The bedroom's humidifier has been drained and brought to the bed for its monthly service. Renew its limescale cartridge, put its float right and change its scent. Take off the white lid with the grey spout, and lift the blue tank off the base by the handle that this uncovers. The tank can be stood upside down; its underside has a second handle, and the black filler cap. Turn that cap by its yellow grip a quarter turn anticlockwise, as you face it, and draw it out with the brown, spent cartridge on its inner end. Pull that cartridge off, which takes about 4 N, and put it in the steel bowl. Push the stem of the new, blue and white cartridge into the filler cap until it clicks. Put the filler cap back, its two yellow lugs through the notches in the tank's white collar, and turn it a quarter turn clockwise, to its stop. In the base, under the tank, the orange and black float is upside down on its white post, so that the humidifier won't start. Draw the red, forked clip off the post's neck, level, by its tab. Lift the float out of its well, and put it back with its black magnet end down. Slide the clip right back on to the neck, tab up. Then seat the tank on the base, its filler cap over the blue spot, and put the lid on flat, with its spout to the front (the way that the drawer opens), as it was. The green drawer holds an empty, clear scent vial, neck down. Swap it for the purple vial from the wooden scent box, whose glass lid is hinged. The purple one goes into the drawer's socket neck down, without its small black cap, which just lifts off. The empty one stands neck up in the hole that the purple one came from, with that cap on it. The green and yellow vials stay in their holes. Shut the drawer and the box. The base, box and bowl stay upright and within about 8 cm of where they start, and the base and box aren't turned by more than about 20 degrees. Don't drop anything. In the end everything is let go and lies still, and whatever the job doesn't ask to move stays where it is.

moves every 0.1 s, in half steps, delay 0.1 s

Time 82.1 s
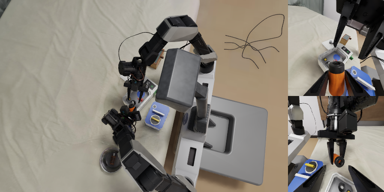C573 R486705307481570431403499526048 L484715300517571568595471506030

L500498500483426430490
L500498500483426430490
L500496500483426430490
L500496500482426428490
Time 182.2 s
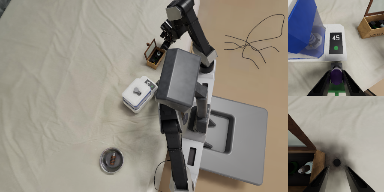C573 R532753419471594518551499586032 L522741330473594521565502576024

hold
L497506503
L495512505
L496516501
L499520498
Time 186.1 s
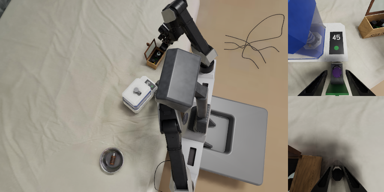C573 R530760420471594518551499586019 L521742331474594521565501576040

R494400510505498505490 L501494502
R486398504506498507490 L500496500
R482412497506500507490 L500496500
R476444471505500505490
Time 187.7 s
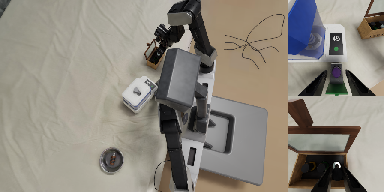C573 R524744405470594518550499587019 L521741331474594521565501576040

R496500501502500501490
R495500504503500503490
R494504502503500503490
R494508502
R498512501
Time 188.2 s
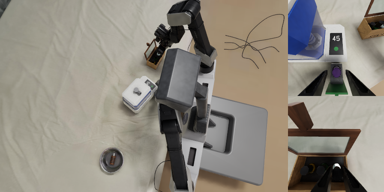C573 R523744406469593520550499586019 L521741331474594521565501576040

R500514500
R500510500
R502504499
hold
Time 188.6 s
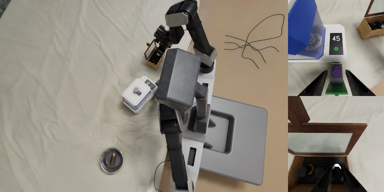C573 R523747406469593520550499586019 L521741331474594521565501576040

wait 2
R498504501502500501490
R498506501
R501512498
R502516499
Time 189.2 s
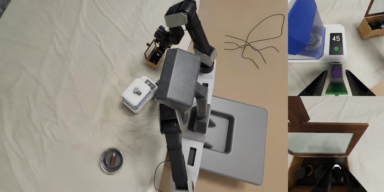C573 R522747406468592521550498586019 L521741331474594521565501576040

R502516499
R502516499
R502510499
R501506498
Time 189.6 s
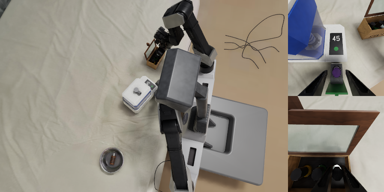C573 R523750406468592521550498586019 L521741331474594521565501576040

hold
hold
hold
hold
R500500500500500500514 L514500490500500500484
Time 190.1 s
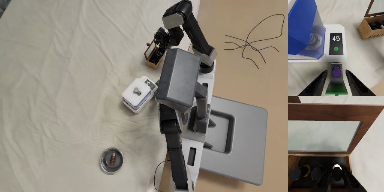C573 R523750406468593521550498586019 L521741331474594521565501576040

R500500500500500500509 L527502478500500500484
R500500500500500500505 L548502462500502500491
L558498453
R499482502 L547502460
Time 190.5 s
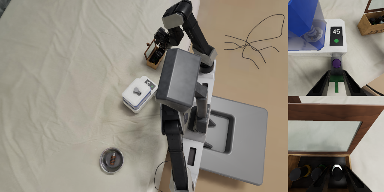C573 R523750406468592521550498586027 L527742326473594521564501577025

R495462505501500502500 L534506472
R493420506501500504518 L515528486499502498500
R493386506501500504518 L502546491
R493368506499508504510 L494544502
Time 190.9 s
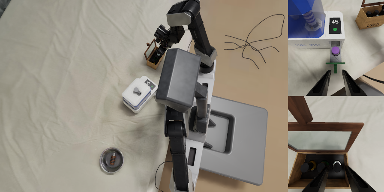C573 R524745405471594519550498586034 L533743321474594522565500576025

R491362505498518507500 L490540503
R476396504492548502500 L484524511
R462428504485574498500 L474514520
R450462499480586495500 L458508530
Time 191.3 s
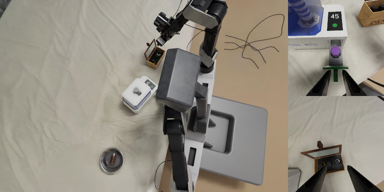C573 R523722405477595519572503569044 L531748323474594522566500575025

R449478497478590494500 L447508540
R449486495475590492500 L448508537
R448488498475590492500 L458510530
R453492503478586494500 L472510520
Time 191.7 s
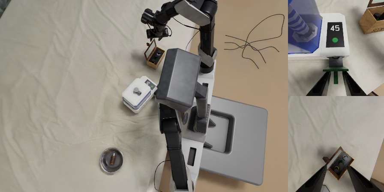C573 R515716404490598515598508516044 L523748329474594522566500575025

R460494505479578493500 L481510514
R470504504484562494500 L484508511
R474512505488548495500 L486508508
R488522501493526496500 L489508505
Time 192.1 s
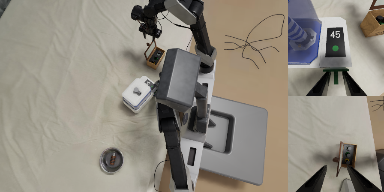C573 R506715404498600503590503457044 L519748333474594522566500575025

R493526498495508497500 L494508502
R499516498 L496506501
R502508499 L496506501
R500502500 L496506501
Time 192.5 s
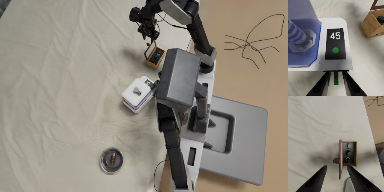C573 R505718404500600501586500450044 L519749333474594522566500575025

L496506501
L496504501
hold
hold
